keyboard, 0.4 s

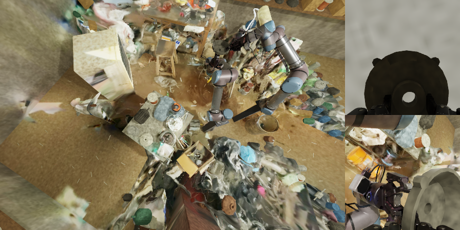R 496 865 866, -64 76 11, -74 -65 14, 18. L 433 904 876, 0 -100 0, -16 0 -99, 53. Camera 1449, 0 96 28, 100 0 0

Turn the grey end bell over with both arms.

R> x18 L> a8 f23 s31 k17 j3 x7
